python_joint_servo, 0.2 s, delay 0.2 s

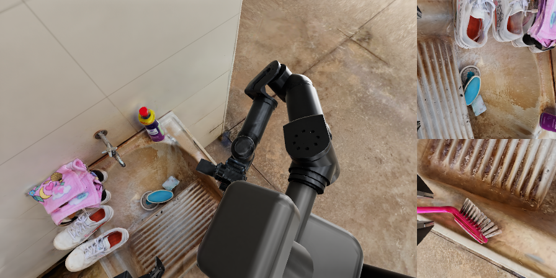R joints -52 -64 101 -145 -138 4 -80, 131 -151 51, -13 0 -99, 0 -100 0, 28. L joints -57 98 -95 -146 72 22 16, 292 227 110, 53 -41 -74, -61 -79 1, 107. Camera 152 6 918, 17 -33 -93, -88 -47 0
right.servo_j([-0.907, -1.118, 1.770, -2.536, -2.405, 0.069, -1.399])
right.gripper.move(0.028)
left.servo_j([-0.996, 1.709, -1.659, -2.544, 1.263, 0.387, 0.285])
left.gripper.move(0.107)

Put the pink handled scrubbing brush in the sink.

right.servo_j([-0.879, -1.099, 1.795, -2.501, -2.359, 0.072, -1.375])
right.gripper.move(0.027)
